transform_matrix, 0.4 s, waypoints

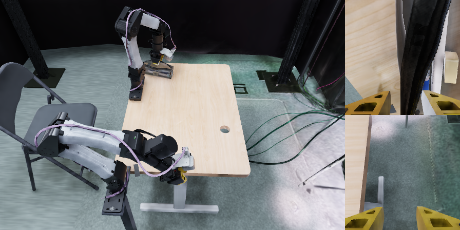R 265 -312 140, 69 0 -72, -1 -100 -1, 29. L 109 498 63, -1 -2 -100, -34 -94 2, 28. Camera 241 -775 953, -2 68 -73, 100 4 0
right matrix: 0.724 -0.006 0.690 0.265 -0.010 -1.000 0.002 -0.312 0.690 -0.008 -0.724 0.140; gripper: 0.029
left matrix: 0.940 -0.342 -0.010 0.109 -0.342 -0.940 -0.020 0.498 -0.002 0.022 -1.000 0.063; gripper: 0.028

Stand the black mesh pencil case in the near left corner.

right matrix: 0.724 -0.006 0.690 0.265 -0.010 -1.000 0.002 -0.312 0.690 -0.009 -0.724 0.140; gripper: 0.030
left matrix: 0.941 -0.339 -0.013 0.109 -0.339 -0.941 -0.009 0.495 -0.009 0.013 -1.000 0.136
